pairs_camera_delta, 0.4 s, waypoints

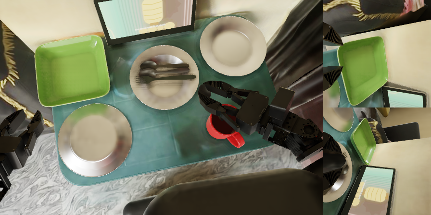R 106 -38 652, -82 -43 39, 54 -79 28, 23. L -327 22 666, 7 -62 78, 100 6 -5, 36. Camera 783, 0 -26 -96

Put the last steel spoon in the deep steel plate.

R: position x=-54 y=-30 z=-9 rotation rx=-4.5 ry=+8.2 rz=-15.0 grip=-16 | L: position x=+0 y=+0 z=+0 grip=+1
